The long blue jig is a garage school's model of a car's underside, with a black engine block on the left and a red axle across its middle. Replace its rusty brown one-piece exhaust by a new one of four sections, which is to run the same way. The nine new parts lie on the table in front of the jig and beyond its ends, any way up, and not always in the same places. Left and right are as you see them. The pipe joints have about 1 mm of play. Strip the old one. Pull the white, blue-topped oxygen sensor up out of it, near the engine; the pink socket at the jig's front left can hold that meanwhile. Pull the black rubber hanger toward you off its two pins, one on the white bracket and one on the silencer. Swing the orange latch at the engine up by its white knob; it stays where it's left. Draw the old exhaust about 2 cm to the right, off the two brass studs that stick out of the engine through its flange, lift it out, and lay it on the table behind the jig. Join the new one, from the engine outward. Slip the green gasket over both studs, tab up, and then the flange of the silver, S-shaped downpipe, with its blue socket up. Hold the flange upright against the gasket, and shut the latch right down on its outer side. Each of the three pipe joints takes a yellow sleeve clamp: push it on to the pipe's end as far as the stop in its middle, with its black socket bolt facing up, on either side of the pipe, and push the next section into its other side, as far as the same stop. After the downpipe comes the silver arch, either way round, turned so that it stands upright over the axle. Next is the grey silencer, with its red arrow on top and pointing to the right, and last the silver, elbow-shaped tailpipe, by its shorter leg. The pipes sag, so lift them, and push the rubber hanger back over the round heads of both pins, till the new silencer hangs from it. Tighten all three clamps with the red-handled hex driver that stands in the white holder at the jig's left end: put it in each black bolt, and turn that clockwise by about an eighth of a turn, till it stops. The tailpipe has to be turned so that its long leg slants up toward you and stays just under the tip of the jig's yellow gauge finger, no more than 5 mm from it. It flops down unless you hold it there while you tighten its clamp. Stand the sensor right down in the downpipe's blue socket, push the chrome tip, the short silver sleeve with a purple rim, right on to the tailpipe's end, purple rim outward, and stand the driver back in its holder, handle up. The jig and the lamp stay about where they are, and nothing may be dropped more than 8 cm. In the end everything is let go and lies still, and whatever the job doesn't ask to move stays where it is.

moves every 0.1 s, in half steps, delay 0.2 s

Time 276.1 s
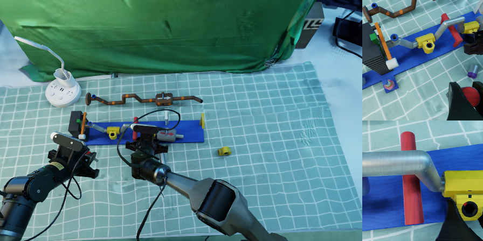C564 R475721338500576565599508491028 L437679311525577558592500461017

R500500500500500500483
R500500500500500500488
R500500500500500500488
R500500500500500500488
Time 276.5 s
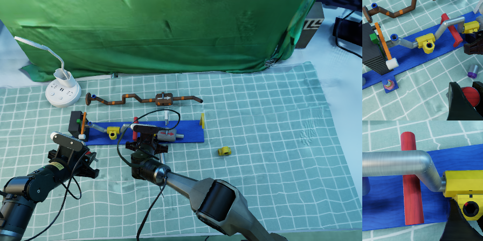C564 R475721338499576565599508491024 L437679311525577558592500461017

hold
R500500500498500501490
R500500500496500501490
R500498500493500500490
R500498497490498500490
R500498497488498501490
R500498497488498501490
R500498497488500501490
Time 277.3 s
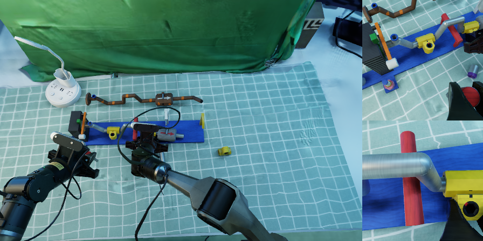C564 R475721338499579561599508491024 L437679311525577558592500461017

R499498496490500503490
R499498496490500503490
R498498497488498501490
R498496497488498501490
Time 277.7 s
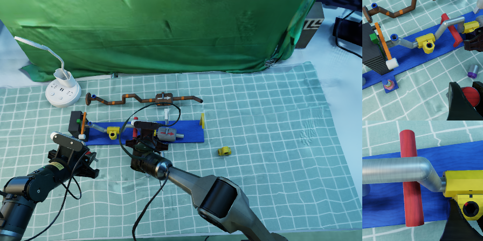C564 R475720338498582557599508491024 L437679311525577558592500461017

R498496497488498501490
R498498497491500501490
R498498497491498501490
R498498497490498503490
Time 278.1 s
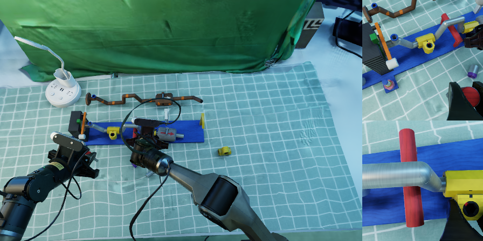C564 R475720337498586551599508491024 L437679311525577558592500461017

R498496497488498501490
R498496497488498501490
R498498497490498500490
R498498497491498501490
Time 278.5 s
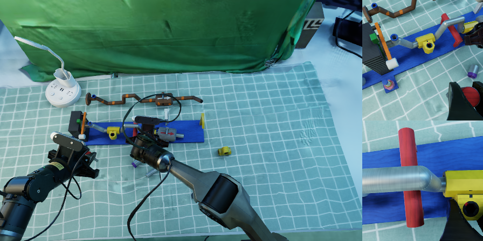C564 R475720337497589546599508491024 L437679311525577558592500461017

R498496497490500503490
R498496497490500503490
R498498497488498501490
R498498497488498501490
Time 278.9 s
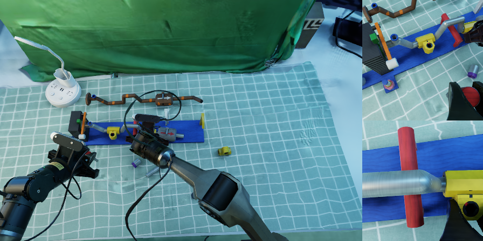C564 R475719337496591540599508490024 L437679311525577558592500461017

R498496497491498501490
R498496497491498501490
R498496497490498503490
R498496497488498501490
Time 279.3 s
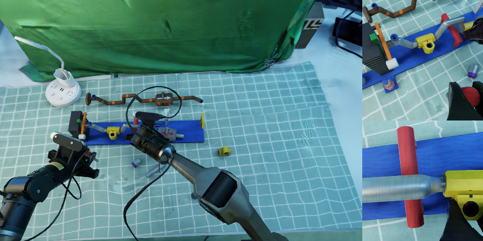C564 R475719337496593535599508491024 L437679311525577558592500461017

R498496497490500503490
R498496497491498501490
R498496497493498500490
R496498498494498502490
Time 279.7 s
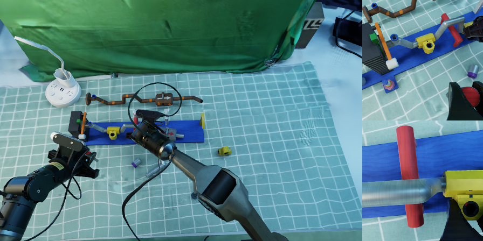C564 R475719337495595531599508490024 L437679311525577558592500461017

R496498498
R496498498
R496498498
R496498498
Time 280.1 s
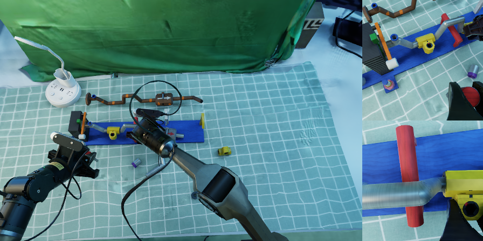C564 R475718337495596528599508491024 L437679311525577558592500461017

R496498498
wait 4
R497496500
R498498501499498498490
R500500503497496500490
R500498503497494500490
R501498502497492500490
